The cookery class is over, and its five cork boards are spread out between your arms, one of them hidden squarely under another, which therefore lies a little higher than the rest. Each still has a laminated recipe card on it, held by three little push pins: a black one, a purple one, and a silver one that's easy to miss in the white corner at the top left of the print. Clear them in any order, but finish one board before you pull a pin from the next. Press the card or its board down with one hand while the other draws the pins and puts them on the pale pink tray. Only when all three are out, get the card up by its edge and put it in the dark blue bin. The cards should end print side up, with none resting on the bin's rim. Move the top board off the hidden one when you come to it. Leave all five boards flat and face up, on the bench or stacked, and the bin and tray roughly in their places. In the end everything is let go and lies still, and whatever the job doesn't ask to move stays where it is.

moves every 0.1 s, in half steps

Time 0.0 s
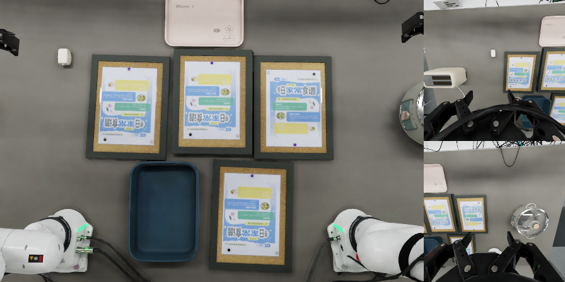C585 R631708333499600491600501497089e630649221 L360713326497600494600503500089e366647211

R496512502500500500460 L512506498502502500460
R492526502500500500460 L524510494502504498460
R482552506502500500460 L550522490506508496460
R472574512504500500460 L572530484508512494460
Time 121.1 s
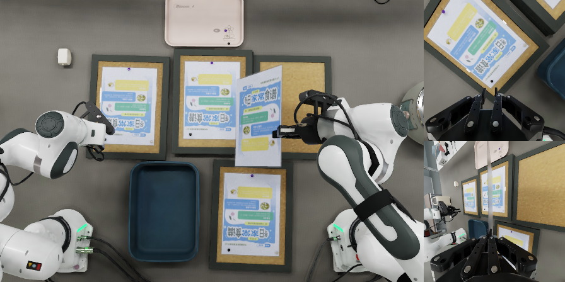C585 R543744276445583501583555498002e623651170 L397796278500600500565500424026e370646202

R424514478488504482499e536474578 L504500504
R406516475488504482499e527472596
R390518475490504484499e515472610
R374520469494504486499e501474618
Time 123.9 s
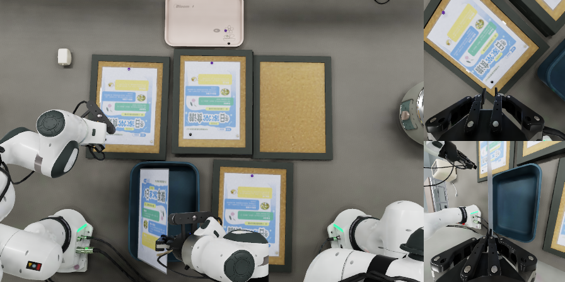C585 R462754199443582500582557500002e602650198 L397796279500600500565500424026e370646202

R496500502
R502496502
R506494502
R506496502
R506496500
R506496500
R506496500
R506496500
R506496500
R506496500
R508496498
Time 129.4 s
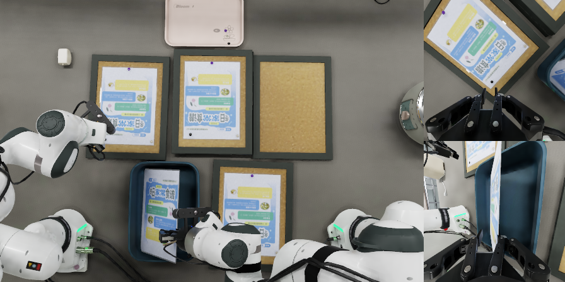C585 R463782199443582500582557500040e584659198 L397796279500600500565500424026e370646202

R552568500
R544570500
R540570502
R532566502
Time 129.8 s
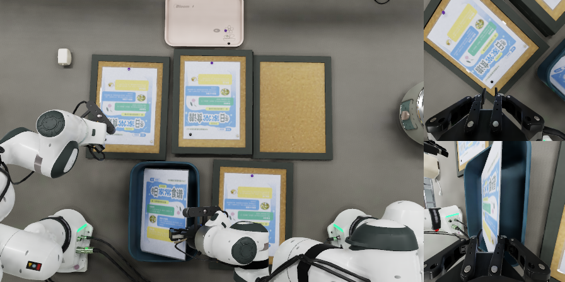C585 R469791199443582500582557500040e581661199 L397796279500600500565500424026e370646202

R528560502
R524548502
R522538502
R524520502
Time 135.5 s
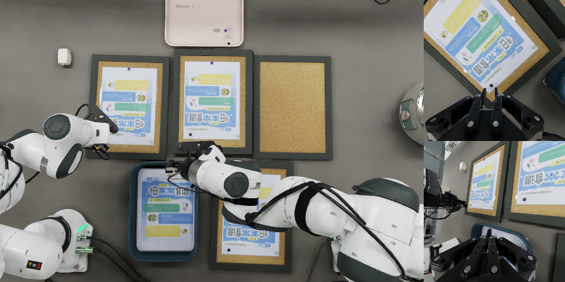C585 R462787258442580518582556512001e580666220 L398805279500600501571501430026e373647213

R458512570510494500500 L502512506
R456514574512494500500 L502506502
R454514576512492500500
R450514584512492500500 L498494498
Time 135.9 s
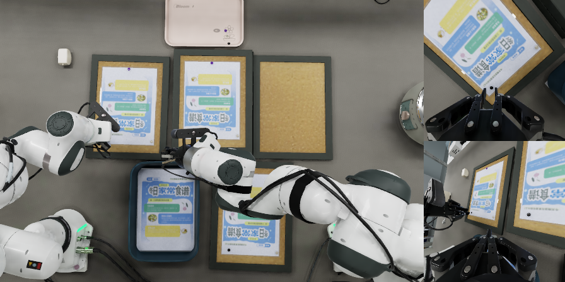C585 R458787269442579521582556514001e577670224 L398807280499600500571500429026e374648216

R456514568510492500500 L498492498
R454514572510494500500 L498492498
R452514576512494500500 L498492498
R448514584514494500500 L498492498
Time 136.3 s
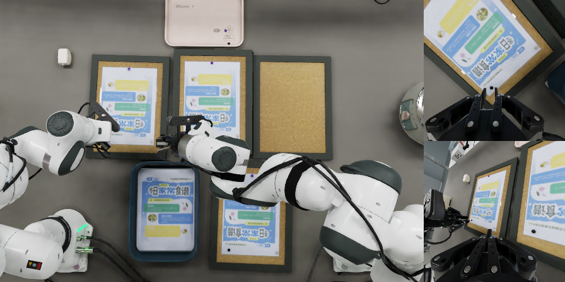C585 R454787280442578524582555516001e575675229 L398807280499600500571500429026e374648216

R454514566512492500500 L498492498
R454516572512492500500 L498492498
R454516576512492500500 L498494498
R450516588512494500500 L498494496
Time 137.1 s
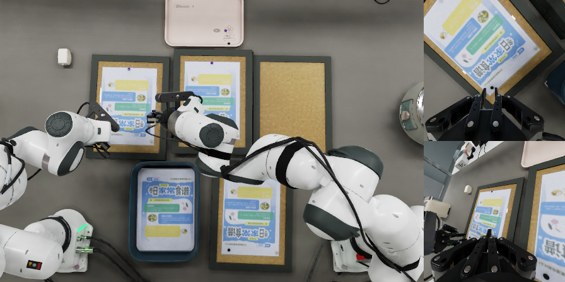C585 R447788300442576530582554521001e571686238 L398806280500600501571501429026e373648215

R454520566512494500500 L498502494
R452526572512494500500
R450532574512494500500
R446536584514492500500
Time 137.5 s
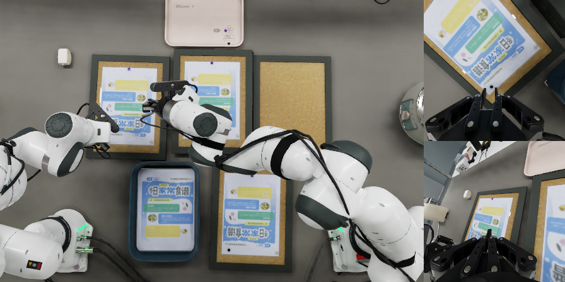C585 R442791312443575534582552524001e569695242 L398806279499600500571501429026e373648215

R454530566512492502500
R456544562512494502500
R460554554512494502500
R460558548512494500500
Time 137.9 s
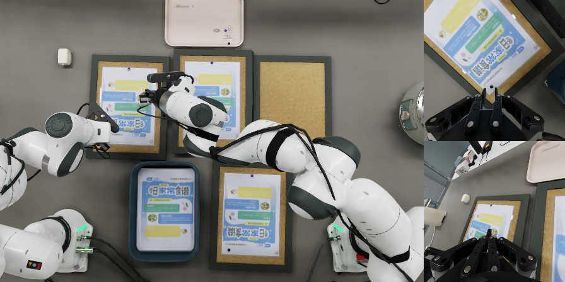C585 R439795321442573536582551526001e567706246 L398806279499600500571501429026e373648215

R462550538512492500500
R466546530510494500500
R472540524510494500500
R474536518508494500500
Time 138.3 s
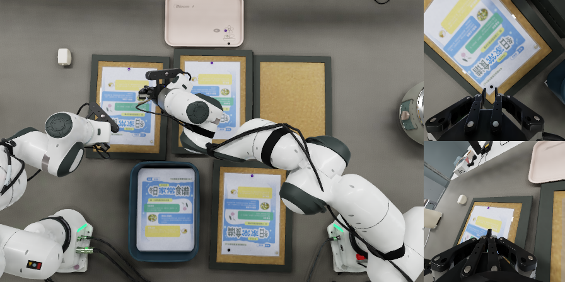C585 R437801325442572538582551527001e565715247 L398806279499600500571501429026e373648215

R476532512508494500500
R478526508506494500500
R480524502506492500500
R482524498506492500500
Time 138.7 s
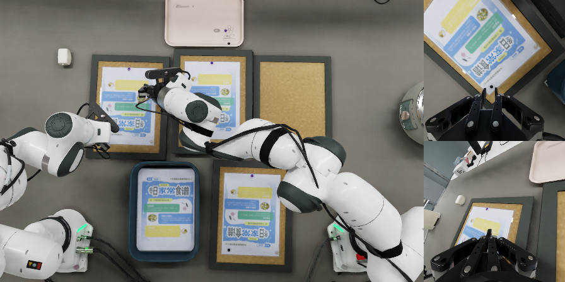C585 R435804328442572539581551528001e565721247 L398806279499600500571501429026e373648215

R484526498506492500500
R486528498504494500500
R486524496504494500500
R486518496504494500500
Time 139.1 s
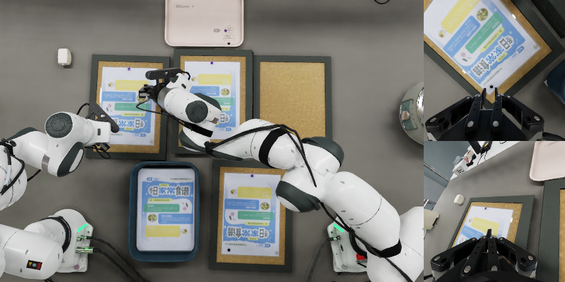C585 R435807328442571539581551528001e565724248 L398806279499600500571501429026e373648215

R486512494504494500500
R486510494504494498500
R486508492504494498500
R486510492504494498500
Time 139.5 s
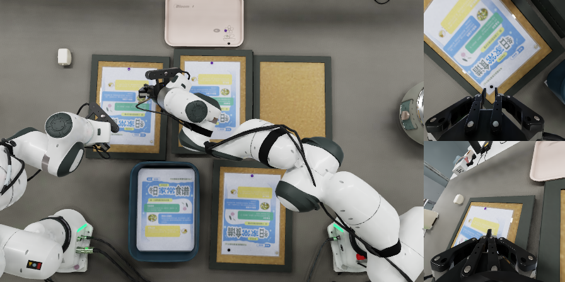C585 R435807328442572539581550529001e565725247 L398806279499600500571501429026e373648215

R486510492504494500500
R490508494
R494506496
hold
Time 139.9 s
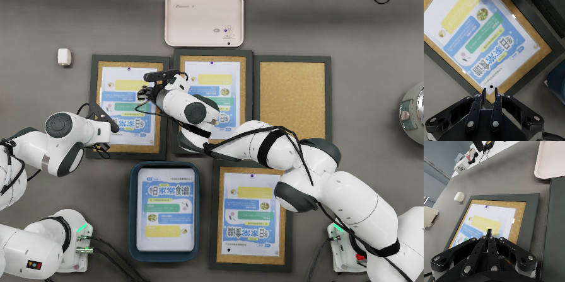C585 R434809327441571539581549532001e564727247 L398806279499600500571501429026e373648215

R498496502
R500494502
R500496500
hold
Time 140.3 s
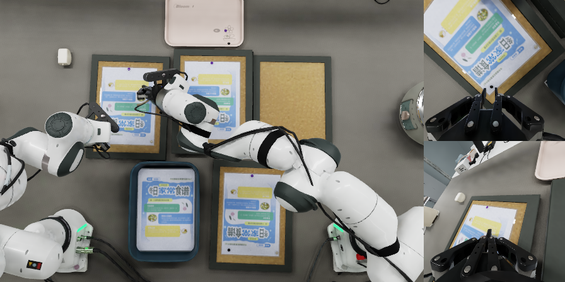C585 R433808328441571539581550532001e564728247 L398806279499600500571501429026e373648215

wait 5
L500502500
R502502498 L500506500
R502504498 L500512500
R502504498 L502516500
R502504498 L502522500500498498500
R502504498 L502528500
R502506498 L502534502
R502506498 L504538502
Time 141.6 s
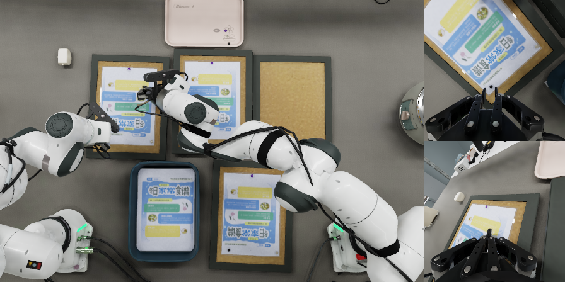C585 R434809327441571539581550532001e564728247 L398807279499600500571500430026e374648216

R500506500 L504536504
R500506500 L504534506
R498506500 L504528506
R498508500 L502524508
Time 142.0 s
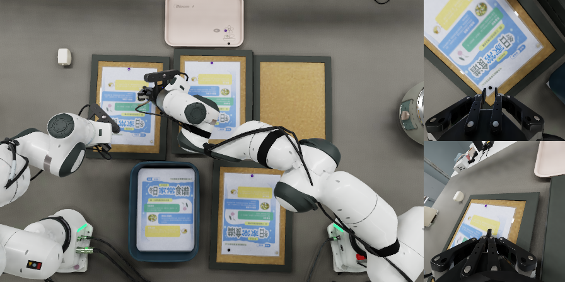C585 R434810327441571538581549532001e564728247 L398809278500600499572500430026e374649218

R498508500 L502520508
R498506500 L502518510
R498506500 L502518510
R496504502 L502518510
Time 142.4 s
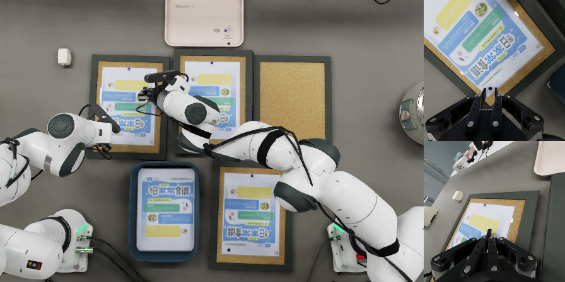C585 R434811327442572538581549532001e564729247 L398810279500600500572500430026e374649219

R496504502 L502516508
R496504502 L500514504
R496502502 L498508504
R496504502 L496502504
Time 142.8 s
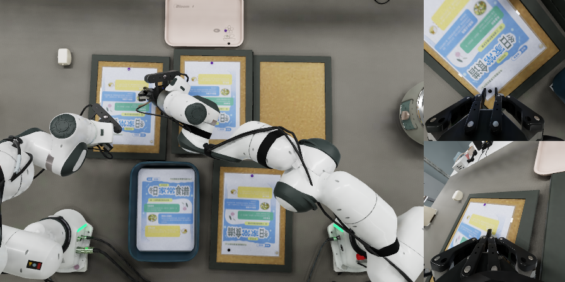C585 R434811327441572538581549532001e564729247 L399812279500600500571500430026e375650222

R496504502 L496496502
R496504502 L498494500
R496504502 L498494498
R498504502 L498494498
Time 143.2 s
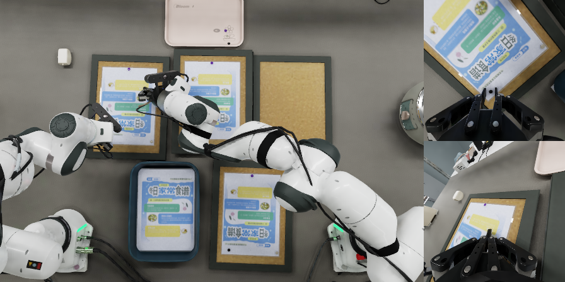C585 R434811327441571538581550532001e564729247 L398812280500600500572500430026e375650223

R498504502 L498494498
R500504502 L498494498
R500504502 L498494498
R502504502 L498494498
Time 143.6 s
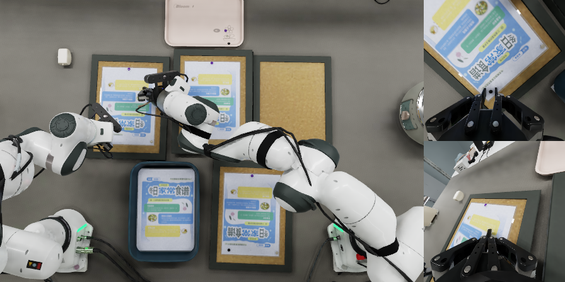C585 R433811327441571539580550532001e564730247 L398812280500600500572500430026e375650223

R502504502 L498494498
R502504502 L498494498
R504504502 L498494498
R504504500 L498496496
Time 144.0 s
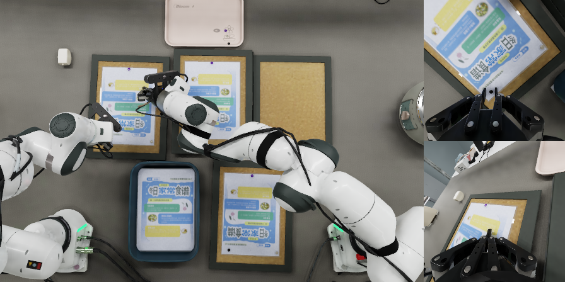C585 R433811327441570539580550532001e564730247 L399812280500600500572500430026e375650222

R504504500 L498498494
R504504500 L498500494
R504504500 L498500492
R504504500 L498500494
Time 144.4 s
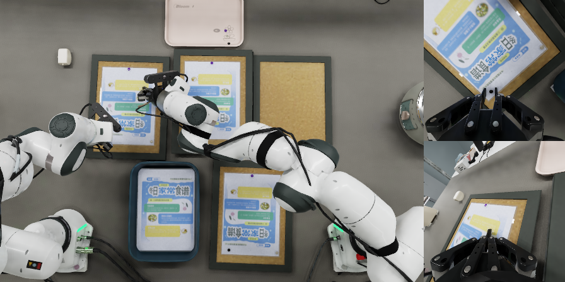C585 R433811327441570539580550532001e564730247 L398811280500600500572500430026e375650222

R504504500 L498500494
R504504500
R504504500
R504504500
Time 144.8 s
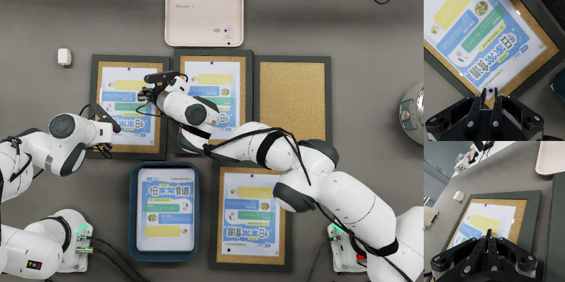C585 R433811327441570539580550532001e564730247 L398811279500600500571500430026e375650222

R504504500
R504504500
R504504500
R504506500 L502502502
R504506500 L502504500
R504508500 L502504500
R504510500 L502506500
R504512500 L502506500
R504514500 L502508500
R504516500 L500508500
R504518500 L500510500
R504520500 L500512500
R504520500 L500514500
R504520500 L500516500
R504520500 L502516502
R504520500 L502516502
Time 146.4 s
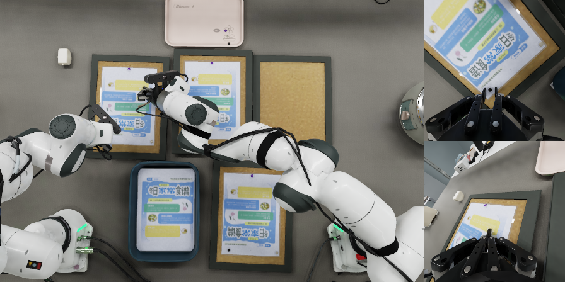C585 R433811327441570539580550532000e564730247 L398812279500600500571500429026e375650222

R504520500 L502518504
R504520500 L502518504
R504520500 L502520504
R504520500 L502520504
R504520500 L502520504
R504520500 L502522504
R504520500 L502522504
R504520500 L502520504
R504520500 L504518504
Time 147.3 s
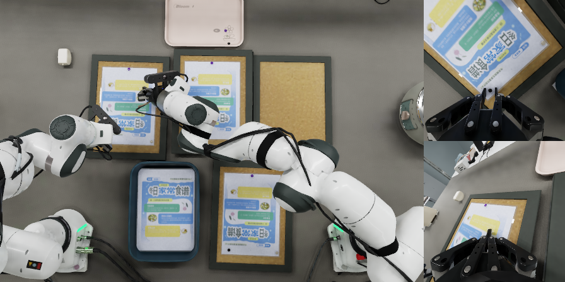C585 R433811327441570539580550532000e564730247 L398813278500600500571500430026e375650223

R504520500 L504510504
R504520500 L504510504
R504520500 L504510504
R504520500 L504510504498500500474
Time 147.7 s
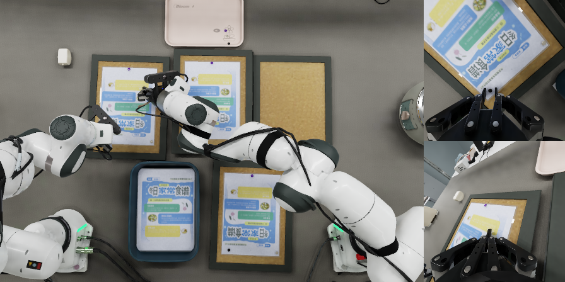C585 R433811327441570539580550532000e564730247 L398813278500600500571500430026e375651223

R504520500 L504510504498500500474
R504520500 L504510504498500500474
R504520500 L504504502498500500489
R504520500 L504504500498500500491
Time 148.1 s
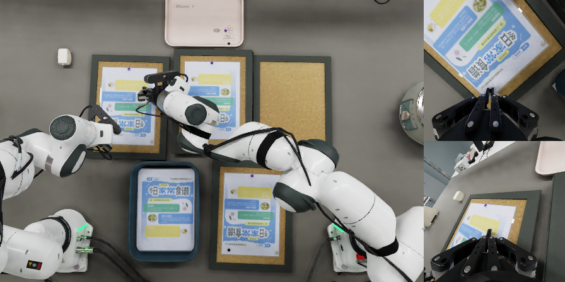C585 R433811327441570539580550532000e564730247 L398813279500600500571500430009e375650223

R504520500 L504504500498500500491
R504520500 L504504500498500500491
R504520500 L504504500
R504520500 L504504500
R504520500 L504504500
R504520500 L504504500
R504520500 L504504500
R504520500 L504504500
R504520500 L504504500
R504520500 L504504500
R504520500 L504504500
R504520500 L504504500
R504520500 L504504500
R504520500 L504504500
R504520500 L504504500
R504520500 L504504500
R504520500 L504504500
R504520500 L504504500
R504520500 L504504500
R504520500 L504492500
R504520500 L504480502
R504520500 L504464502
R504520500 L504446502
R504520500 L504428504
R504520500 L506414506
R504520500 L512408530502498498491
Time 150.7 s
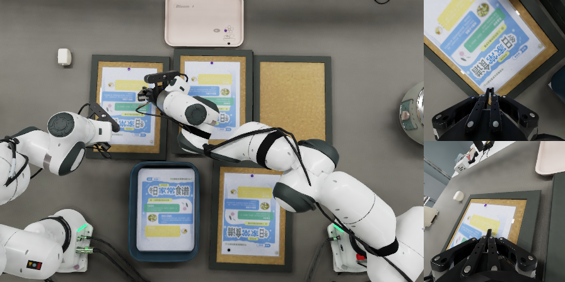C585 R433811327441570539580550532000e564730247 L397809279499600500572500430009e374649219

R504520500 L522408550
R504520500 L530426572502496496491
R504520500 L534448584500496496491
R504520500 L534466592500494494491
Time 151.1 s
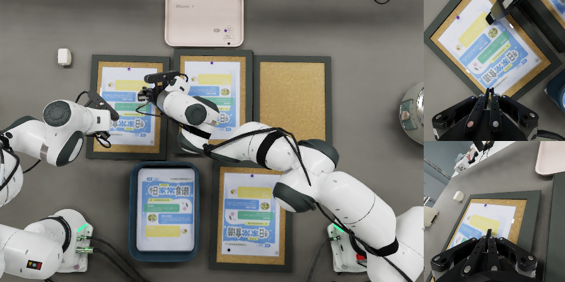C585 R433811327441570539580550532000e564730247 L400798290500600504573503432009e373648214

R504520500 L530482572498494496491
R504520500 L530494574496494496491
R504520500 L534500578494492496491
R504520500 L536500590496492496491
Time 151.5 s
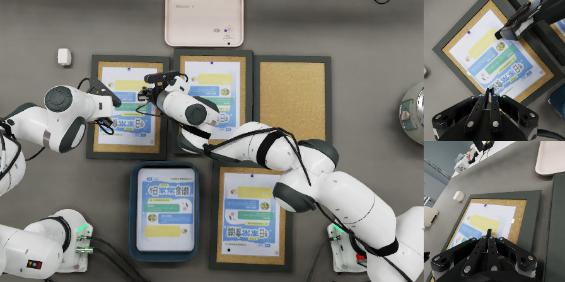C585 R433811327441570539580550532000e564730247 L403797301501600506574503433009e374649219

R504520500 L532498578496492496491
R504520500 L534498580496492496491
R504520500 L534498584496492498491
R504520500 L538494592496492498491
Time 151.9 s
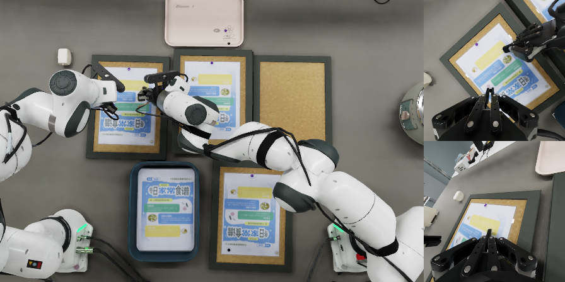C585 R433811327441570539580550532000e564730247 L406798312502600507577503436009e376652228

R504520500 L534494576496494498491
R504520500 L538494580496496498491
R504520500 L542496582498496498491
R504520500 L548494590498494498491
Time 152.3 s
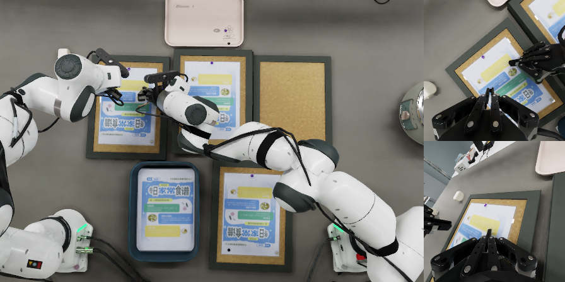C585 R433811327441570539580550532000e564730247 L410798324503600508579502438009e377656235

R504520500 L544494574498494498491
R504520500 L550494574496494498491
R504520500 L558494574498496498491
R504520500 L568492582498496498491
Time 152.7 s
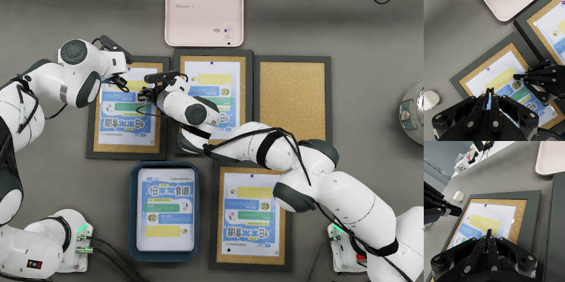C585 R433811327441570539580550532000e564730247 L414798335504600509581502441009e379660242

R504520500 L562492566
R504520500 L566494566498496500491
R504520500 L570494568498494500491
R504520500 L578492576498494498491
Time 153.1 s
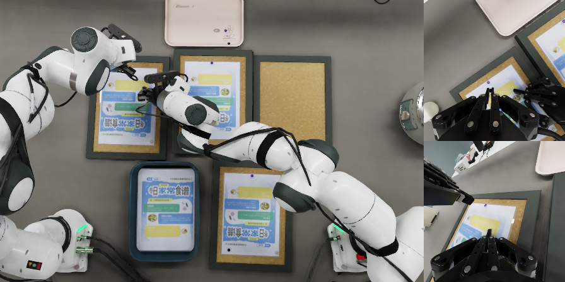C585 R433811327441570539580550532000e564730247 L421798344505599510582502443009e382665248

R504520500 L566490564
R504520500 L572492564498496498491
R504520500 L576492564498496500491
R504520500 L586490568500494498491
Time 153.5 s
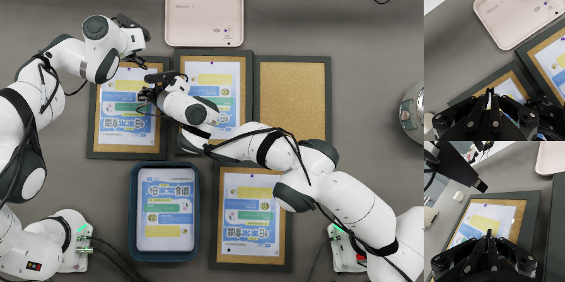C585 R433811327441570539580550532000e564730247 L429799353506599511584501445009e385671253

R504520500 L576490556
R504520500 L580490556
R504520500 L582490556498496500491
R504520500 L590488564498494500491
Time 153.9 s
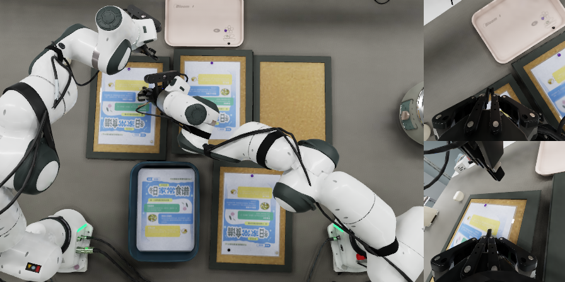C585 R433811327441570539580550532000e564730247 L438799361507599512585501448009e390678257

R504520500 L578488554
R504520500 L582492556500496500491
R504520500 L584494558500496498491
R504520500 L590492564500494498491
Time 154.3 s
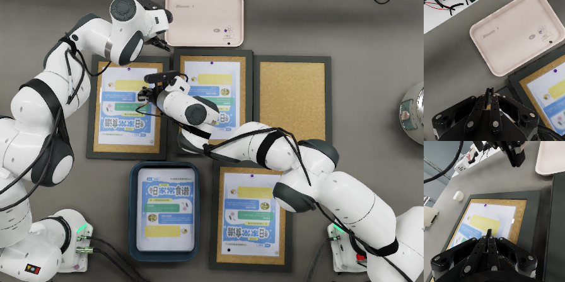C585 R433811327441570539580550532000e564730247 L447799369507599514587501450009e394686262

R504520500 L578492554
R504520500 L580500556500496498491
R504520500 L582508554500496498491
R504520500 L580510552
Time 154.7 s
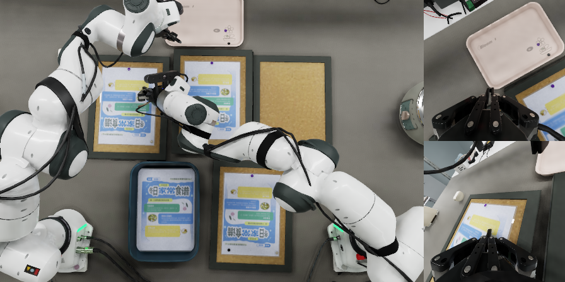C585 R433811327441570539580550532000e564730247 L456801376508599514588500452009e398697265

R504520500 L566522542500496498491
R504520500 L552528530
R504520500 L538522518
R504520500 L528516510
